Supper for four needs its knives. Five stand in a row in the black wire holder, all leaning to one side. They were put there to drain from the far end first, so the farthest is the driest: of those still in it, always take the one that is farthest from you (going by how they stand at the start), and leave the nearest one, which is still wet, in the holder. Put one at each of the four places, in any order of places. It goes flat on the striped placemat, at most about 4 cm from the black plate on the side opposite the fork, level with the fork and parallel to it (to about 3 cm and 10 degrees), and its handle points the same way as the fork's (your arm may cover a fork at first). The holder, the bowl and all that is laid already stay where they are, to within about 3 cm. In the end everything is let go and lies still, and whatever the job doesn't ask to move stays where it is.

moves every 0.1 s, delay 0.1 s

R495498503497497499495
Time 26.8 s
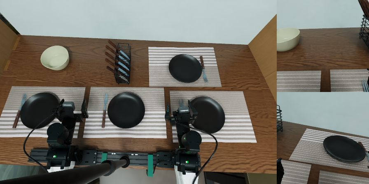C568 R548670307495506600597478507093 L425674311497517598600507502092

R490495506495495499495
R481488513493491498491
R473472518494486498493
R468466524495484498488
R465467528496483498491
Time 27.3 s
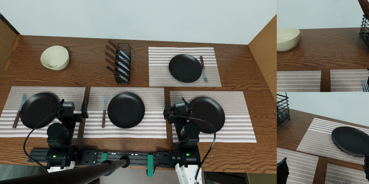C568 R543673312487522597596478518080 L425674311497517598600507502092

R469471524499485498500
R469472525500485499492
R467472528500485499492
R465471530500484500500
R465472532501484500491
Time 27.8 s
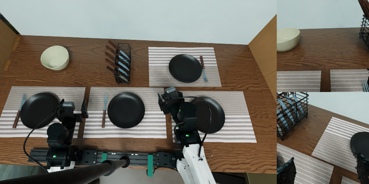C568 R532670322470535589590480538066 L425674311497517598600507502092

R464472532502484501491
R462471534503484501500
R471474524504487501500
R472476524504488502492
R469476528504487502492
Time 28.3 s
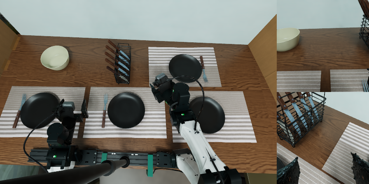C568 R522669334457540581583482553055 L425674311497517598600507502092

R463476534503485502500
R470477526503487502500
R469478525504487502492
R467480528503487502492
R462482533503485502500
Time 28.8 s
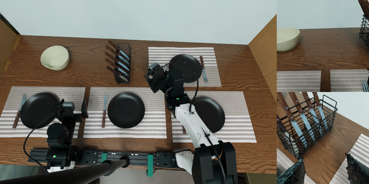C568 R513666345446541574575484564044 L425674311497517598600507502092

R469484525503488502500
R469484524503487503491
R467484527503487503491
R463484533504485504500
R469486524503488503500
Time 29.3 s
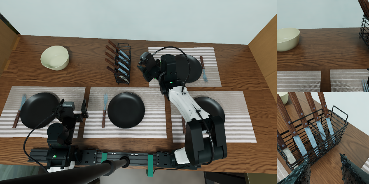C568 R503666358436541565566486573034 L425674311497517598600507502092

R469487523504487503492
R466487526504487504492
R462488532505485504500
R470491522503488504500
R471493521504488504500
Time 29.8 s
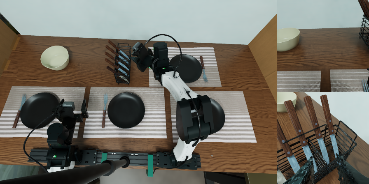C568 R494666369428539558558487581026 L425674311497517598600507502092

R469493525505487504500
R466495529506485505500
R473497518504488504500
R477499514504489504500
R478496514505489504500
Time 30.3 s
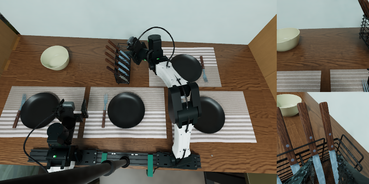C568 R485670380420535549547487587026 L425674311497517598600507502092

R478497516506489504500
R480500513505490503500
R484498507503492502500
R486496506504493502500
R487494506505494503500
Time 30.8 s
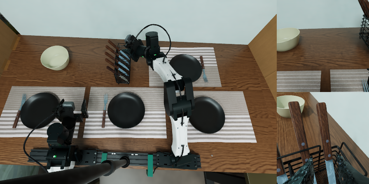C568 R481673386416532543541485590026 L425674311497517598600507502092

R487496506504494503500
R488499506504494503500
R488498506504494503500
R488497506504494503500
R490495505504495502500
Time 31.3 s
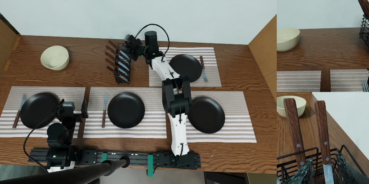C568 R479675389414530540537484591026 L425675311497517598600507502092

R491493503504496502500
R492492502504496502500
R493492501503496502500
R493493501503497502500
R493493501503497502500
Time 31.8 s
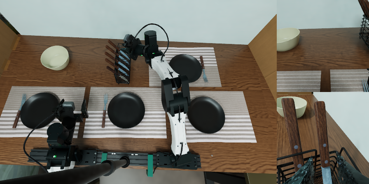C568 R479675389413529539536483592026 L425675311497517598600507502092

R494495501502498501500
R495497500
R496498499
hold
hold
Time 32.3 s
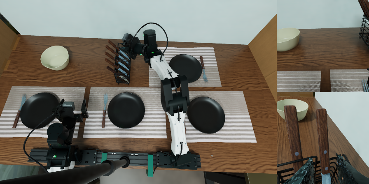C568 R477673390412527538534482592026 L425675311497517598600507502092

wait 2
R494497502501500501500
R488495502501499501500
R480496504
R476499505500499501500
R480503505
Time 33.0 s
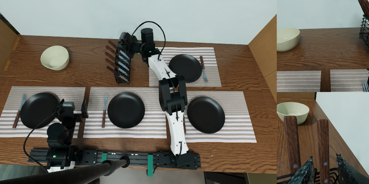C568 R472671391410525537532478592026 L425675311497517598600507502092

R485507506497502500500
R490508507497503499500
R493506509497504499500
R494505508497504499500
R496504506497504500500
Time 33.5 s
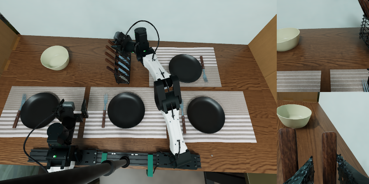C568 R465672392409524535530478593026 L425675311497517598600507502092

R496505506498504500500
R495505506498504499500
R494505507498503499500
R496504506498503499500
R499503505498503499500
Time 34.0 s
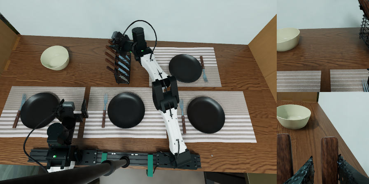C568 R462673394410524535530478593026 L425675311497517598600507502092

R501504504498504499500
R502503504498504499500
R502503504498503499500
R502503503498503500500
R501503503498503500500
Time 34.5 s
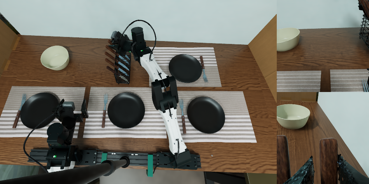C568 R462673394410525536531479593026 L425675311497517598600507502092

R501503502
R501503501
R500503499
R500502499
R500503499
